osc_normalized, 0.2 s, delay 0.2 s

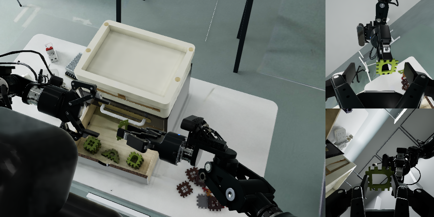R 303 -21 396, 8 99 -14, -65 16 75, 47. L 296 31 436, 4 -99 -16, -78 7 -62, 87. Camera 7 -235 1115, 47 17 -86, 35 -94 0

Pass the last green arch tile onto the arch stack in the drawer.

[0.001, 0.081, 0.040, 0.035, 0.024, 0.006, 0.19, 0.002, -0.073, -0.004, -0.014, 0.000, -0.010, -1.00]
